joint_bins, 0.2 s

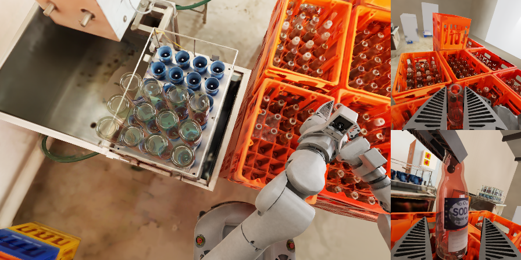R joints -44 -12 4 -67 -1 23 39, 689 -154 922, 83 56 -5, 55 -80 25, 109. L joints 22 5 24 -107 -29 68 0, 671 -123 1042, 65 -59 -47, -62 -78 12, 33. Base. Camera 442 270 1639, 24 2 -97, 5 -100 -1

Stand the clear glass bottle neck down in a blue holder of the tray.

129 128 128 129 128 128 128 234 126 132 129 129 122 126 133 0 128 128 128
